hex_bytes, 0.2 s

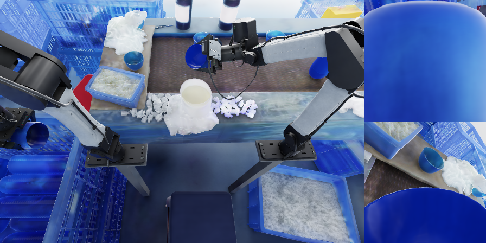R 74 511 572, -90 39 21, -7 -59 80, 87. L -504 596 276, -2 100 0, 11 0 99, 87. Camera 665, 3 87 50, 100 -3 0

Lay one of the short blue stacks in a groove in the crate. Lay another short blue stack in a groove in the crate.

8637F48677CD89C6E943889F70E8F281E7FE7B641C
